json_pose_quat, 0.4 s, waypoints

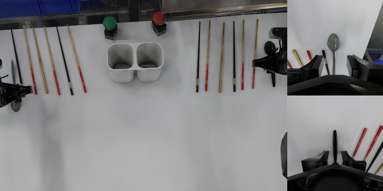R 526 -408 23, 27 0 -96, -1 100 0, 27. L 421 343 51, 27 4 -96, -18 98 -1, 42. Camera 108 -30 1019, 31 0 -95, 1 -100 0
{"right": {"position": [0.526, -0.408, 0.023], "rotation": [0.135, -0.003, 0.991, 0.001], "gripper": 0.027}, "left": {"position": [0.421, 0.343, 0.051], "rotation": [0.136, -0.088, 0.987, 0.008], "gripper": 0.042}}

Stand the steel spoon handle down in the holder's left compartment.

{"right": {"position": [0.528, -0.406, 0.008], "rotation": [0.136, -0.004, 0.991, 0.003], "gripper": 0.026}, "left": {"position": [0.410, 0.337, 0.039], "rotation": [0.134, -0.082, 0.988, 0.014]}}
